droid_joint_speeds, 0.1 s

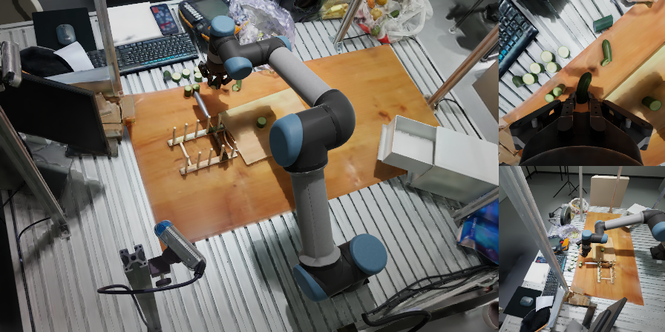R joints -176 -44 64 -111 -90 44, 763 191 92, 1 0 -100, -64 -77 0, 22. Camera -106 603 1348, 36 -29 -88, -35 -92 16

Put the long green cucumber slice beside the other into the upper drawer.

[-0.38, -0.23, 0.25, -0.08, 0.03, 0.05, 0.74]
